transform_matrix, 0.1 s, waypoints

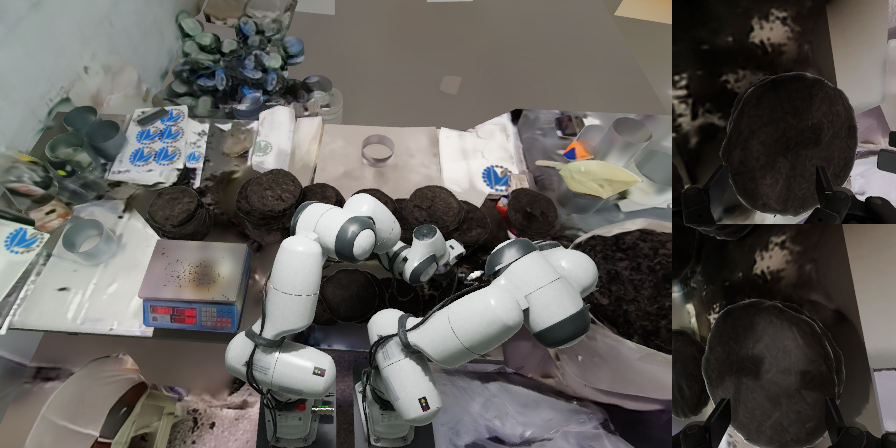R 290 -551 136, 15 44 -89, -26 -85 -46, 79. L 337 -405 143, -12 -44 -89, -28 -84 45, 76. Camera -189 16 1408, 53 -1 -85, -1 -100 0
right matrix: 0.954 -0.261 0.145 0.290 -0.299 -0.848 0.438 -0.551 0.009 -0.462 -0.887 0.136; gripper: 0.079
left matrix: 0.951 -0.284 -0.122 0.337 -0.309 -0.845 -0.436 -0.405 0.021 0.453 -0.891 0.143; gripper: 0.076

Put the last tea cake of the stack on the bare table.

right matrix: 0.952 -0.269 0.145 0.290 -0.306 -0.848 0.432 -0.553 0.007 -0.456 -0.890 0.135
left matrix: 0.951 -0.283 -0.125 0.338 -0.309 -0.845 -0.437 -0.407 0.018 0.454 -0.891 0.141; gripper: 0.077
